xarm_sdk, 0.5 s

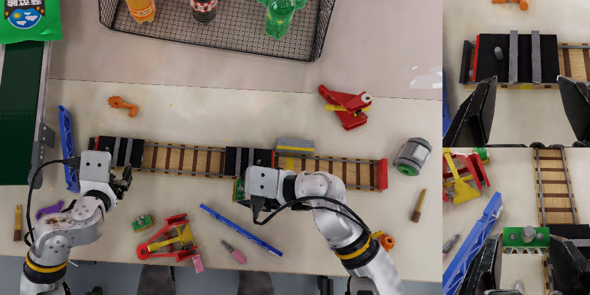R 258 -66 100, 6 72 -69, 100 -7 1, 38. L 300 192 75, 72 -4 -69, -4 -100 1, 51. Camera 139 -29 850, 26 1 -97, 3 -100 0
right.set_servo_cartesian([257.8, -65.7, 100.0, 178.9, -46.7, 86.7])
right.set_gripper_position(393)
left.set_servo_cartesian([299.9, 192.1, 74.7, 179.5, -46.3, -2.1])
left.set_gripper_position(534)

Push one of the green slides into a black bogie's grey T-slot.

right.set_servo_cartesian([268.3, -73.9, 56.6, 179.6, -45.7, 87.8])
right.set_gripper_position(0)
left.set_servo_cartesian([299.9, 192.3, 74.6, 179.5, -46.3, -2.1])
left.set_gripper_position(543)
